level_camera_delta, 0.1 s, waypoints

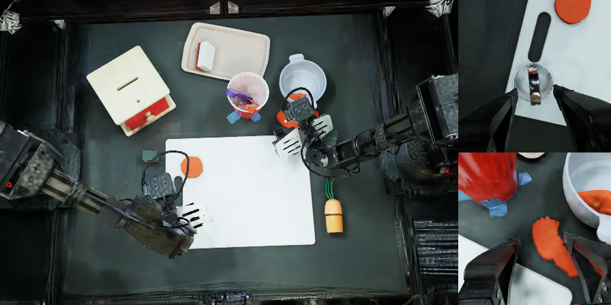R 132 1039 341, -37 67 64, 87 2 49, 50. L -128 972 90, -10 94 32, 94 -2 35, 41. Camera 1053, -1 97 24, 100 1 0

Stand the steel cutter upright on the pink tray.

R503506501499500498483 L499506501501500501483
